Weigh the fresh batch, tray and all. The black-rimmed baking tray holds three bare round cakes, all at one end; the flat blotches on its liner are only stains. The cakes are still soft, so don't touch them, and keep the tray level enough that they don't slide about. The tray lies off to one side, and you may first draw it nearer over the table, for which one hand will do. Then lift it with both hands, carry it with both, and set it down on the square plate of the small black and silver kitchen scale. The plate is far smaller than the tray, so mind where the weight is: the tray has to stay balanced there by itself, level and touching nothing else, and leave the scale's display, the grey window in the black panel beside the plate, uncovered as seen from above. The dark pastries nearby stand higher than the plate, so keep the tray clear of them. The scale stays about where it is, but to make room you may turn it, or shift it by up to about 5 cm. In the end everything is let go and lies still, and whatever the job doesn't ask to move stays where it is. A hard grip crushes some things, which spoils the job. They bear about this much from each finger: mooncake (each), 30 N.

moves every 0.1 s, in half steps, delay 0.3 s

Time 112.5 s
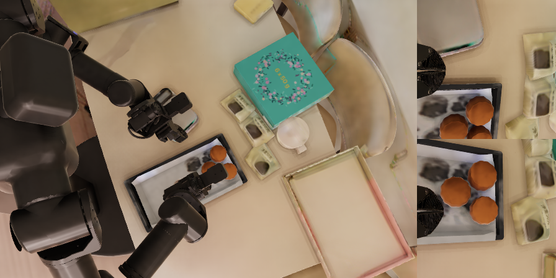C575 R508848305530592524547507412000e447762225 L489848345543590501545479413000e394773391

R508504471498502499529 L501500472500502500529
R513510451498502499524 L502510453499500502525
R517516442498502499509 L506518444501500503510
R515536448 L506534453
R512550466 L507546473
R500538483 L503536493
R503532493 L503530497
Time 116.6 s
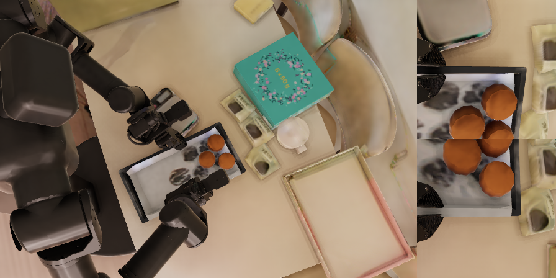C575 R508849304530593522545507411008e447763227 L487849343541591500544480413010e396771395

R476498574 L472500575
R485500548 L480502548
R483500547 L480504550
R479502556 L476504559
R477502566 L473506567502496501490e464476531
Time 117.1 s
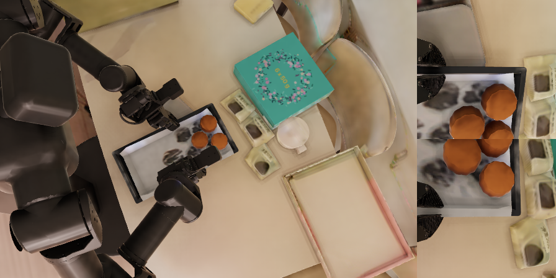C575 R503848319530593523547507412008e446769237 L481847358541591501546481413010e389766406

R487502542501498498492 L483504543e473488513
R488504534 L486508535
R490506535 L486510535
R488508534 L485510537
R491506527500498500492 L488508530
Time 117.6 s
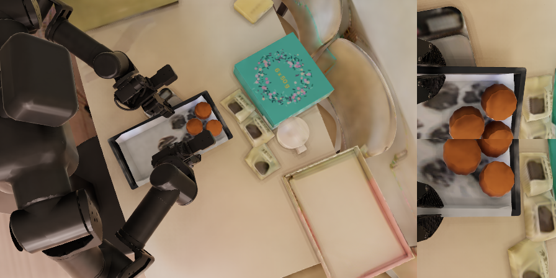C575 R499849330531592523547506412008e445772245 L477848369541591502546480414010e383762412

R494508519e516500509 L491510522
R497510514e518498503 L493514517
R495510511 L492514514
R496508509 L493512512
R497510507 L496514509
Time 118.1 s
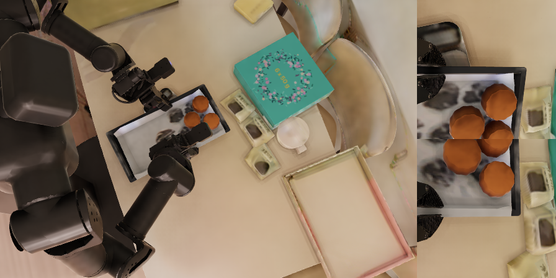C575 R497851336530592523548506412008e446772249 L475850375541591502547481414010e382760414

R498512504 L497516507
R499510502 L496514505
R499506502e512498496 L498510506
Re512498496 L498506506
L498504504
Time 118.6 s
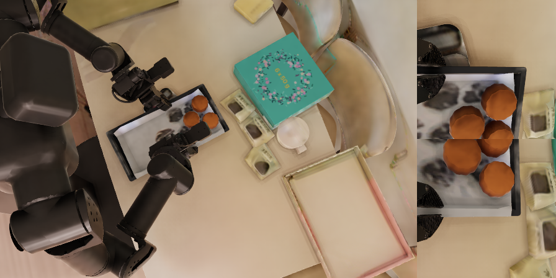C575 R496854337530592523548506413008e447772250 L474853375541591502547481414010e381760414

L498502504
L498502504
L498504504
L498502504
L498502504
L498502504
R500500500500500500521 L498502504500498500519
R500500500500500500521 L498502504500498500519
R500500500500500500518 L497502501500500500516
R497500503499498502507 L495500491498502499506
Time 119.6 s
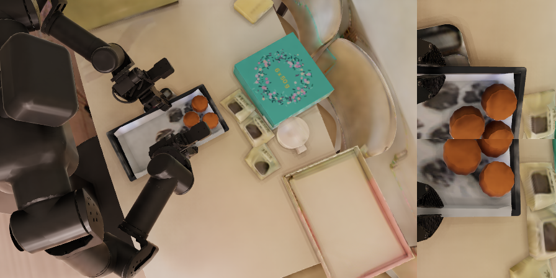C575 R497854337531592523548506413010e448772249 L474853376541591502547481414012e381760414

R497500503 L495500491
R497500503 L497500492
L500500496
hold
R493486497 L494486498
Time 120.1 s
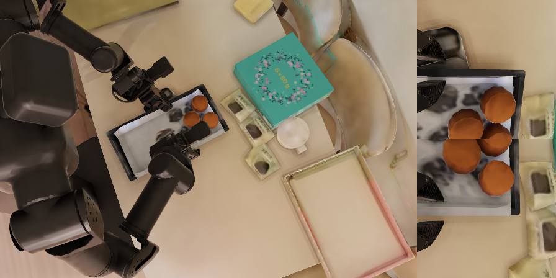C575 R497854337531592523549505413028e448772249 L474854377541591503547481414027e380759415

R488470493 L488472497
R491442479 L475446507
R492422467 L466426514
R513428447 L462428534
R531442435 L461438549
R529470451 L476466538
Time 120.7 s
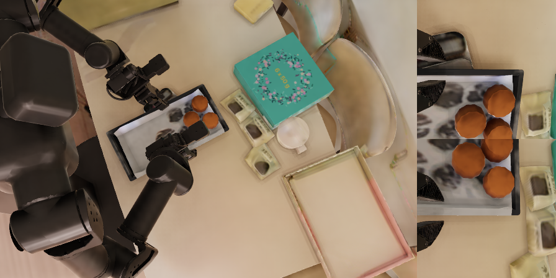C575 R494844333529593522549506413028e447771245 L469844377541591502547481414027e377755419

R513488484 L493488512
hold
hold
hold
L494498515
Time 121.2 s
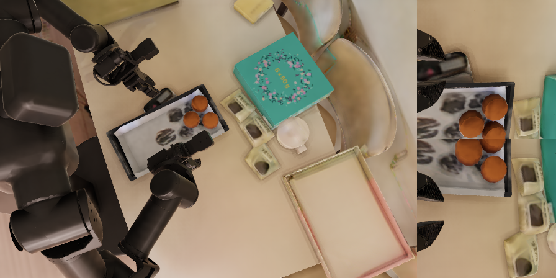C575 R498837325530593523549506413028e447769238 L464836383542591502547481414027e372745427

L487498527
L480498544
L477498547
L477498545
L486498524
L489498517
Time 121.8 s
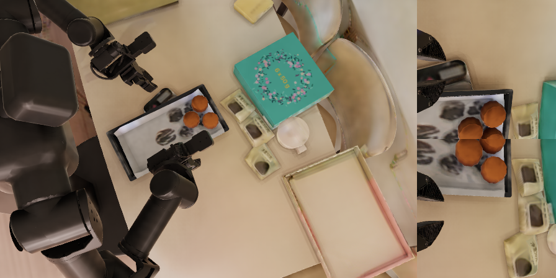C575 R498837325530593523549506413028e447769238 L461836391542591502547480414027e371739430

L491498518
L489500521
L491500518
L491500516
L493500517
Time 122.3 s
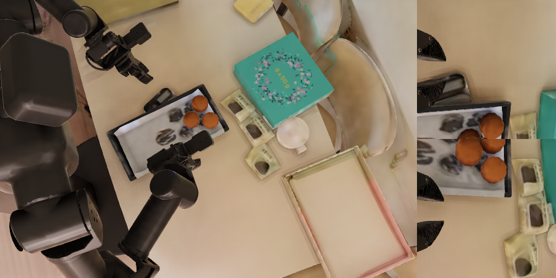C575 R498837325530593523549506413028e447769238 L458835396542591502547480414027e370732434

L494500515
L491500516
L494500510
L498500506
hold
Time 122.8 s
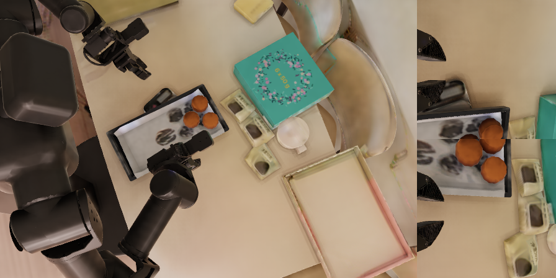C575 R498837325530593523549506413028e447769238 L456835399542591502547480414027e370729436

hold
hold
hold
hold
hold
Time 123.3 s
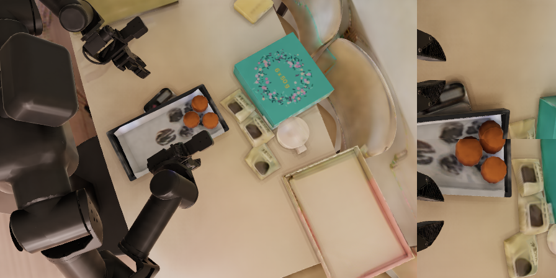C575 R498837325530593523549506413028e447769238 L455835400542591502547480414027e370728436

hold
hold
hold
hold
hold
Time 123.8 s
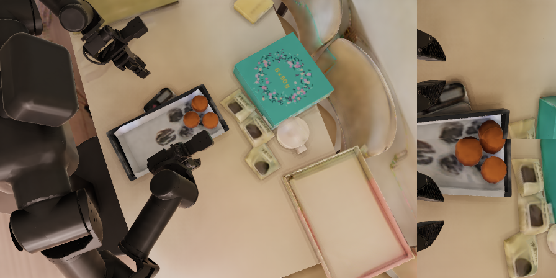C575 R498837325530593523549506413028e447769238 L455835400542591502547480414027e370728436

hold
hold
hold
hold
hold
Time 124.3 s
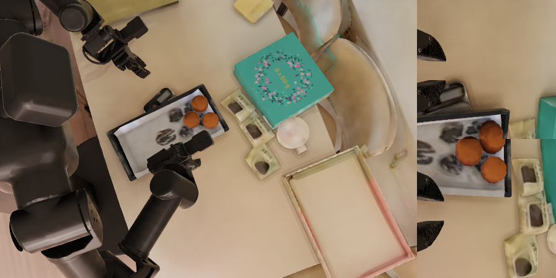C575 R498837325530593523549506413028e447769238 L455835400542591502547480414027e370728436

done
